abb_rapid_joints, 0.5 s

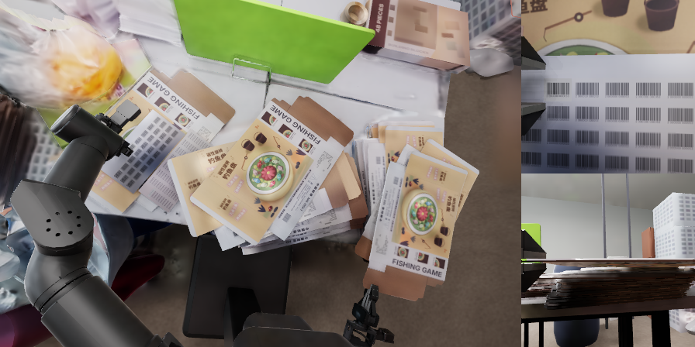R joints 63 -29 7 -92 -130 -9 73, 69 -406 66, 98 -20 7, 7 2 -100, 4. L joints 98 126 62 -52 59 43 -39, 444 545 46, 0 0 -100, -48 -88 0, 33. Camera 298 197 939, 15 -15 -98, 13 -98 17
T_ROB_R: MoveAbsJ [62.6,-28.6,6.5,-92.3,-130.2,-8.8,73.2], vmax, fine, tool0;
T_ROB_R: g_MoveTo 4.4;
T_ROB_L: MoveAbsJ [97.6,125.9,61.6,-52.3,58.9,42.9,-39.4], vmax, fine, tool0;
T_ROB_L: g_MoveTo 33.1;

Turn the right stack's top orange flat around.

T_ROB_R: MoveAbsJ [61.2,-35.1,7.0,-70.1,-126.3,7.2,88.1], vmax, fine, tool0;
T_ROB_R: g_MoveTo 0.0;
T_ROB_L: g_MoveTo 33.9;
